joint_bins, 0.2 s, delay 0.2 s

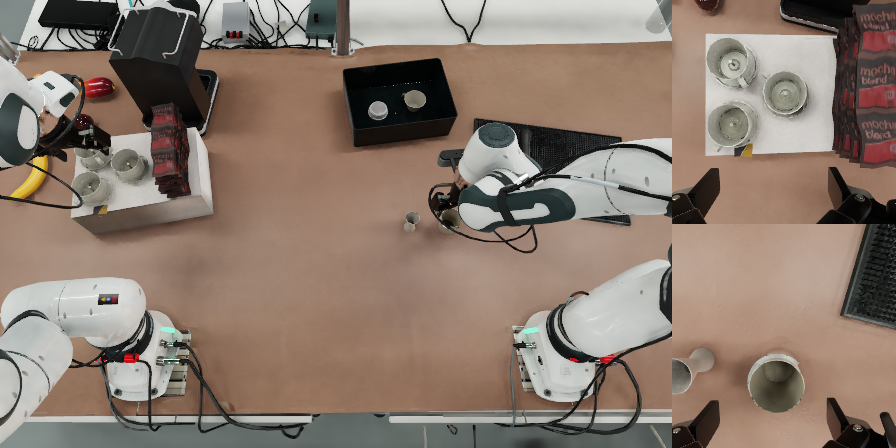R joints 28 -9 9 -157 3 148 29, 311 -289 109, -1 0 -100, 10 -100 0, 89. L joints 3 -47 5 -152 4 115 -4, 348 588 345, 17 3 -98, 16 -99 0, 90. Camera -191 18 1187, 40 1 -92, 0 -100 -1

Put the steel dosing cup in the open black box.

128 140 128 128 124 139 131 254 128 128 128 128 128 128 128 255
